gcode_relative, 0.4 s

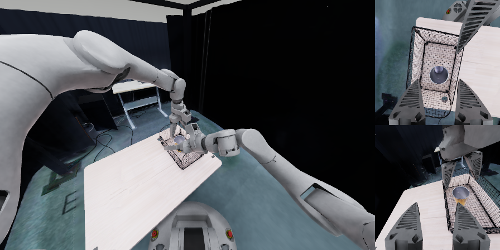R 460 102 219, 48 63 -62, 58 -75 -32, 119. L 603 89 192, 3 2 -100, -73 69 -1, 119. Base. Camera 51 26 694, 79 0 -62, 0 -100 0

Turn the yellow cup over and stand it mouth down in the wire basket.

T1 G91 G1 X-5.5 Y-3.7 Z3.0 A1.7 B0.9 C0.3 S119.9
T2 G91 G1 X1.5 Y3.8 Z-3.2 A-0.1 B0.2 C0.2 S120.0
